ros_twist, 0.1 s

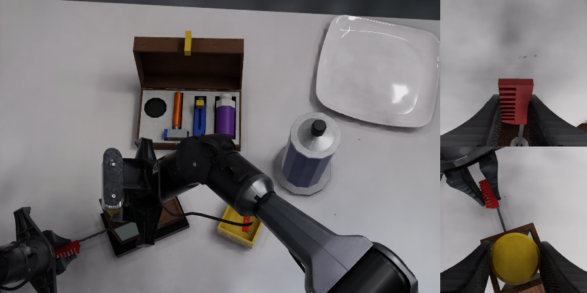R 244 142 156, -10 64 -76, 99 15 -1, 39. L 181 244 50, 35 -30 -89, 87 46 18, 22. Camera 8 -37 985, 38 3 -92, 8 -100 0

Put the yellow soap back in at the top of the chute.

right_twist: {linear: {x: 0.002, y: 0.000, z: -0.011}, angular: {x: 0.00, y: 0.00, z: 0.00}}
right_gripper: {position: 0.000}
left_twist: {linear: {x: 0.000, y: 0.000, z: 0.000}, angular: {x: 0.00, y: 0.00, z: 0.00}}
left_gripper: {position: 0.000}
